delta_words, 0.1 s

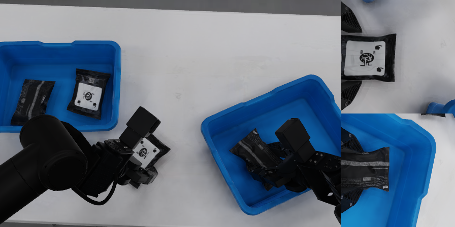R 208 884 259, -40 81 43, 74 1 67, 55. L -78 895 258, 21 92 33, 78 5 -62, 84. Camera 908, 0 92 39, 100 0 0

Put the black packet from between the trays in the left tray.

R left 3 up 46 away 5 tipaway 1 close 41 L right 2 near 1 tipaway 0 close 42
